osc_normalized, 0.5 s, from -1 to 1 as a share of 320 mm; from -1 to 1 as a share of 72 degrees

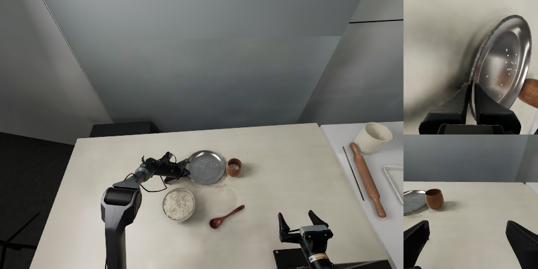R 175 -290 171, 96 2 -27, 1 -100 -2, 100. L 458 91 4, 23 -63 -74, 27 -69 67, 7. Camera -45 33 914, 63 -2 -78, -6 -100 -2

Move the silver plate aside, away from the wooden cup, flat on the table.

[0.000, 0.000, 0.000, 0.000, 0.000, 0.000, -1.00, 0.008, 0.075, 0.075, -0.101, -0.041, -0.005, 1.00]
